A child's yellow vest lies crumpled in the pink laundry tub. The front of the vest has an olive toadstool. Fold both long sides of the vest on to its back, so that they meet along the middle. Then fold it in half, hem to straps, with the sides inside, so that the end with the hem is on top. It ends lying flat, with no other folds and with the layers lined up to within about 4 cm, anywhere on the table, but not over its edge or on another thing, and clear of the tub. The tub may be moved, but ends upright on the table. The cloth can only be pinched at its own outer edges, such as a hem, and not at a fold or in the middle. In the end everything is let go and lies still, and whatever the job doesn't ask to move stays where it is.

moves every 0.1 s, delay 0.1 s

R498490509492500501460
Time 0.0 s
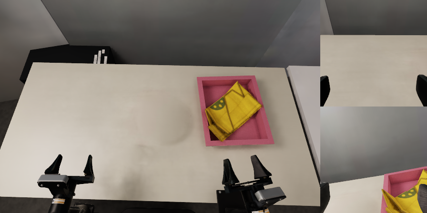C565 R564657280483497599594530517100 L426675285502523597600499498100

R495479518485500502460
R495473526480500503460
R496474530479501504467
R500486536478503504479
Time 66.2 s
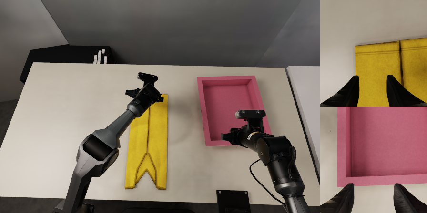C565 R570670304502589545600499497044 L481700358480588542596526490031

L505481492499521502500
L506485495498523502500
L504495500498524502500
L502502503497524502500
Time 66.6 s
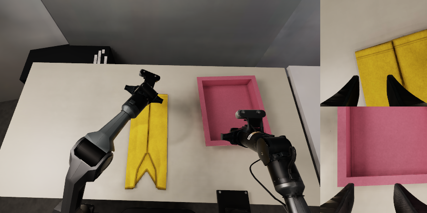C565 R570670304502589545600499497044 L482693357489588546590528467031

L501507506497524502500
L502508508497524502500
L502508510497524502500
L502509510497524502500
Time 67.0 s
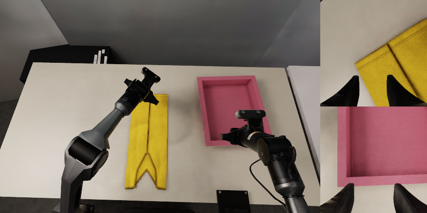C565 R570670304502589545600499497044 L481693361501589546575529441031

L503511511498524501500
L504512512498525501500
L504513511498525501500
L504513511497524502500
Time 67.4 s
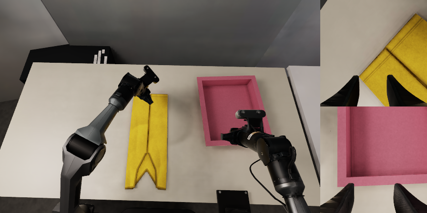C565 R570670304502589545600499497044 L481695365511590543558530424031

L504514509497524502500
L503515506496524502500
L503520505496524502500
L503524505496524502500
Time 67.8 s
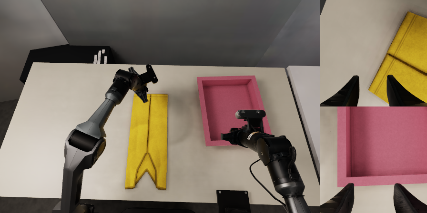C565 R570670304502589545600499497044 L482698370521590538532530410031

L503527504496523502500
L503528501496520501500
L503525499496517501500
L503518497496511500500
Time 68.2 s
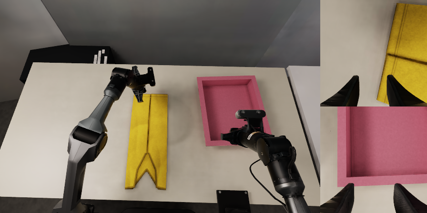C565 R570670304502589545600499497044 L482704372527591532511530405031

L504516496496509500500
L504515496496508499500
L504516496497508499500
L503517496497508500500
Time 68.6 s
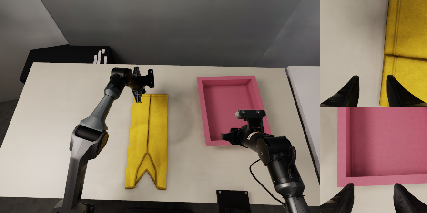C565 R570670304502589545600499497044 L482706372529591529504529405031

L503517497496508500500
L503517497496508500500
L503514495496506499500
L503511494496503499500
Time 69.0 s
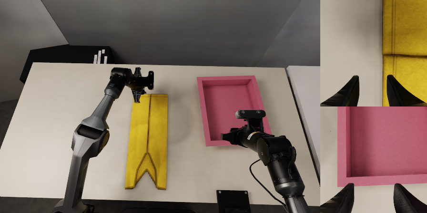C565 R570670304502589545600499497044 L482709372530591527496529404031

L503508494497501499500
L503508494497501499500
L503508494496501499500
L503506496497500499500
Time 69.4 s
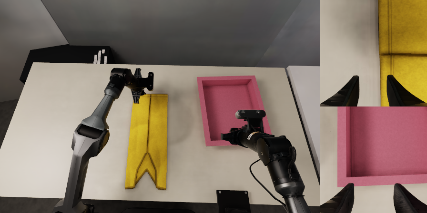C565 R570670304502589545600499497044 L482710372531592526495528404031

L503505496
L502505497
L501504497
L501503498
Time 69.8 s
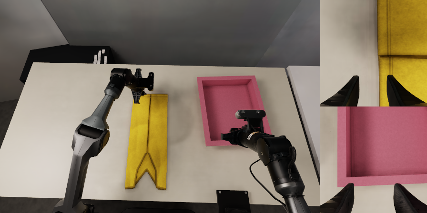C565 R570670304502589545600499497044 L482710372531592525496527404031

L500502498
hold
hold
hold
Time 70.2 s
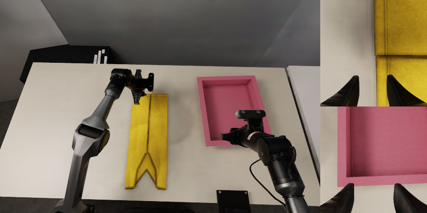C565 R570670304502589545600499497044 L482711371531592523495526404031

hold
L500502501
L500505500
L499507500
L499508501500500500500
L500505503
L500503503
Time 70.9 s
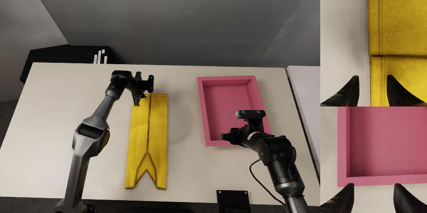C565 R570670304502589545600499497045 L482714370531593522496524403031

L501505503
L500508503
L500507503
L500508502
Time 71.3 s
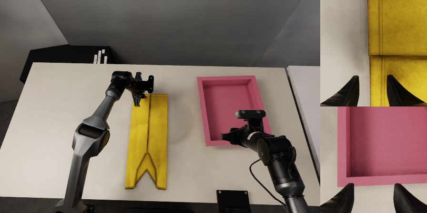C565 R570670304502589545600499497045 L482716370531592522496525403031

L500510502
L500509502
L500510502
L499513500
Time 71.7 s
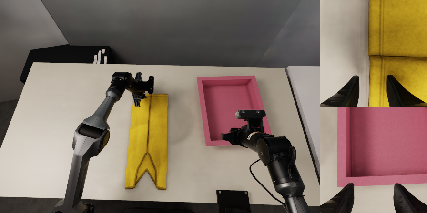C565 R570670304502589545600499497045 L483717371532592524497526404031

L499513499
L500500500500500500500
L500500500
L500502499
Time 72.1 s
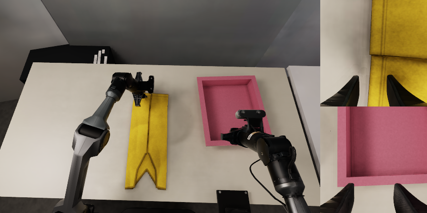C565 R570670304502589545600499497045 L483716371532591525497527404031

hold
L499502500
L499502501
L499502501
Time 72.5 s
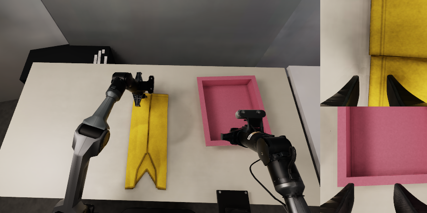C565 R570670304502589545600499497045 L483716371532591524497527404031

L499502500
L498503499499501501469
L497504499498501502469
L498503500498501502484
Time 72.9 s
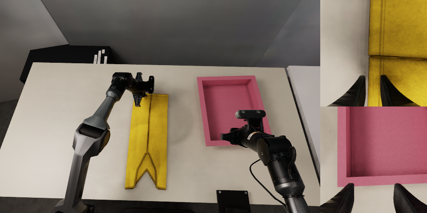C565 R570670304502589545600499497045 L483717371532592523496526403012

L498501500499501502489
L498501500500500501489
L498501500500500501489
L498501500
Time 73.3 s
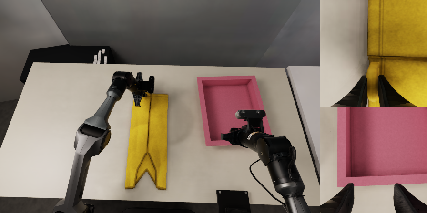C565 R570670304502589545600499497045 L483717371531592522495525403012

L498501500
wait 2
L499483492502500500490
L499464485503500500490
L499449477505500500490
L501437474507500499490
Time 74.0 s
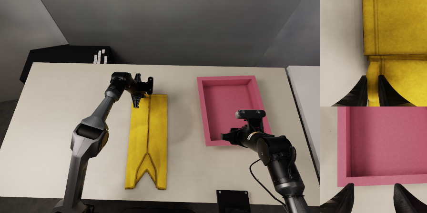C565 R570670304502589545600499497045 L480711366530593522495524403012

L504436468508500498490
L505439464507500498490
L505442462507500498490
L505443461507500498490
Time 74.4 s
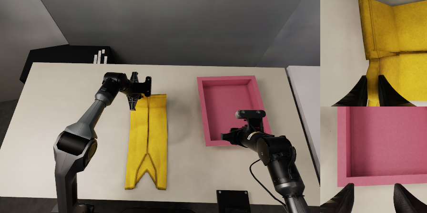C565 R570670304502589545600499497045 L480690353530591528495530405012

L504446457507500498490
L504449454508500498490
L503454450508500499490
L503458449508500499490
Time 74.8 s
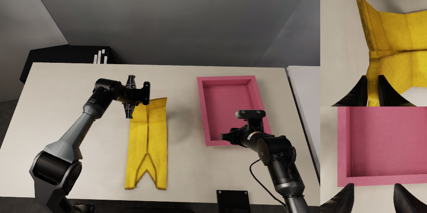C565 R570670304502589545600499497045 L480676338530590532495535407012

L503466453508500498490
L503472457508500498490
L503477461507499498490
L503485461506499498490
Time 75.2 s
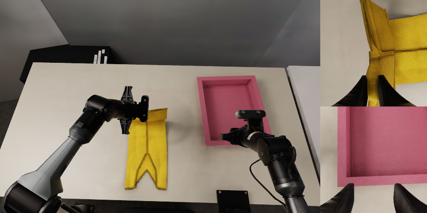C565 R570670304502589545600499497045 L479668322530588538494541409012

L503492461506500497490
L503497463505500497490
L504503464505500497490
L504508465504499497490
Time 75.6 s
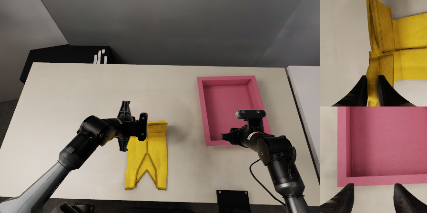C565 R570670304502589545600499497045 L479668309530586541494544411012

L503510468504499497490
L503513468504500498490
L503515468504500497490
L504514471503500497490
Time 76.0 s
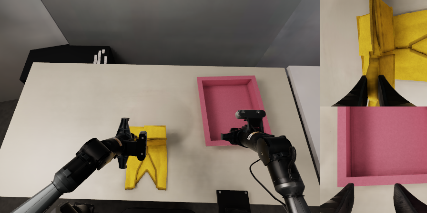C565 R570670304502589545600499497045 L478674296529586543494546412012

L504517471503500497490
L504519471503500497490
L504518474502499497490
L504519475502499496490
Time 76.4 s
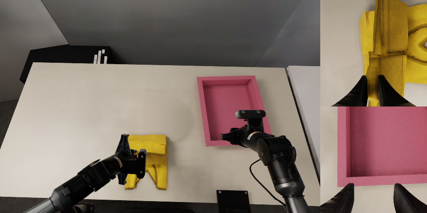C565 R570670304502589545600499497045 L477683286528585544494547412012

L505520474502500496490
L505519475502500496490
L505520474502500496490
L505520474502500496490
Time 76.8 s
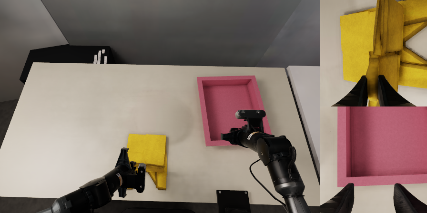C565 R570670304502589545600499497045 L476691277528585545494549413012

L506519475502500496490
L506511484502500496490
L505509486501500496490
L505509486
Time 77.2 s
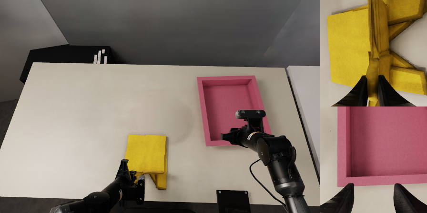C565 R570670304502589545600499497045 L476697270530583548495551414012

L504510486501500498490
L504509488
L503508490
L501508492
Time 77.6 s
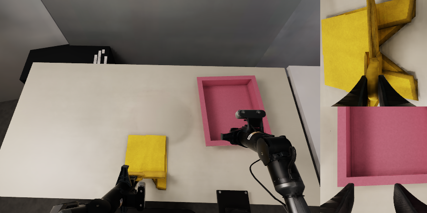C565 R570670304502589545600499497045 L477699267532582548496552415012

L500507493
L500507493
L500507493
L500506495
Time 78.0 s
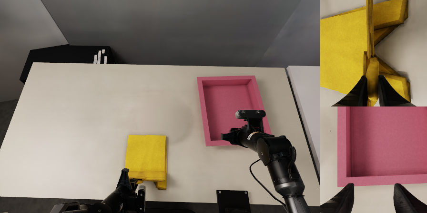C565 R570670304502589545600499497045 L477701265532581548496552415012

L500504497
L500502498
hold
hold
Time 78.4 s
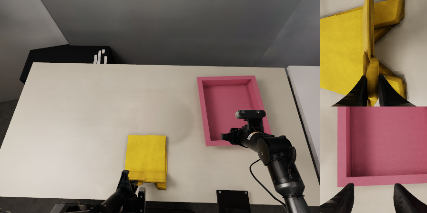C565 R570670304502589545600499497045 L477702264532581548496552415012

hold
hold
hold
hold
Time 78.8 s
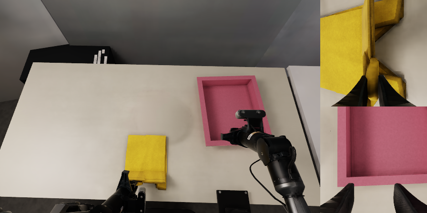C565 R570670304502589545600499497045 L477702264531582549496552415012

hold
L500500500501500500534
L500500500501500500534
L500500501501500500525
L500500501500500500506
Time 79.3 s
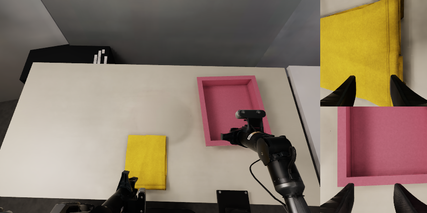C565 R570670304502589545600499497045 L477702264531581549496553415044

hold
hold
hold
L494483492
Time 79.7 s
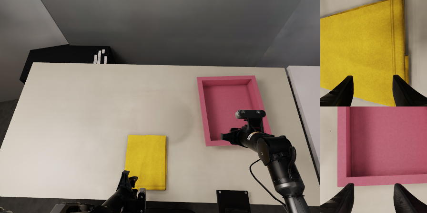C565 R570670304502589545600499497045 L477702264531581549496553415045

L488467485
L485450496496498498500
L485442510491496496500
L487439521488497495500
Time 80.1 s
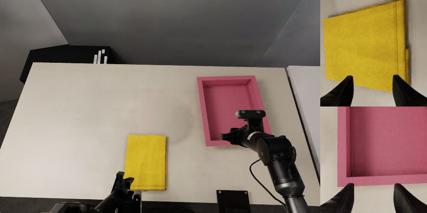C565 R570670304502589545600499497045 L473689264531582548500551414045

L489438524488498494500
L494458515492500495500
L499478504496502497500
L501492499498502498500
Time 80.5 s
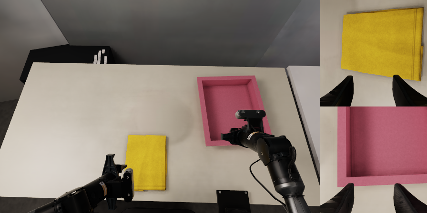C565 R570670304502589545600499497045 L470675270532586540504541409045

L501495499
L502495499
L503494499
L502495499
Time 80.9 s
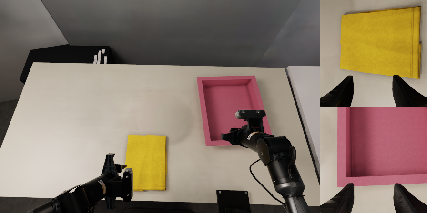C565 R570670304502589545600499497045 L471674270533586539503540408045

L502496500
L501498500
hold
hold
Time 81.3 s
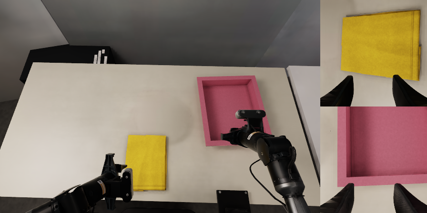C565 R570670304502589545600499497045 L471674270534586539503540408045

hold
hold
hold
hold
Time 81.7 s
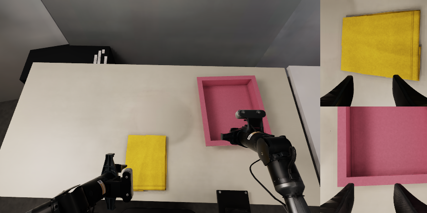C565 R570670304502589545600499497045 L471674270534586539503540408045

hold
hold
hold
hold
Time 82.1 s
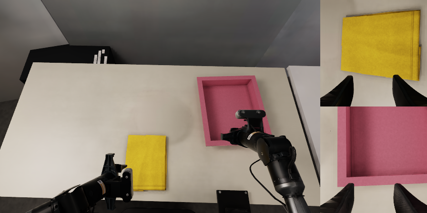C565 R570670304502589545600499497045 L471674270534586539503540408045

hold
hold
hold
hold
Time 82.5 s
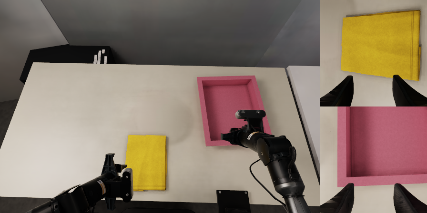C565 R570670304502589545600499497045 L471674270534586539503540408045

done
